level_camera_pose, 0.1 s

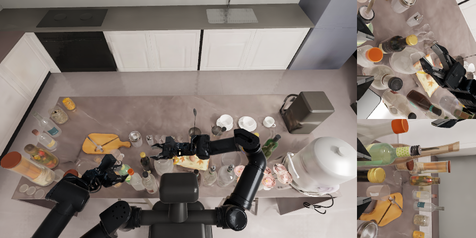R -166 1010 456, -95 30 5, 5 0 100, 53. L -296 928 310, 46 77 45, 69 0 -72, 51. Camera 1297, -1 82 57, 100 1 0
R458753364405530505505500600053 L426732327546577545569500428051

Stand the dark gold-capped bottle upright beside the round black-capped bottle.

R456753363404529502503500600054 L426732327546577545569500428052
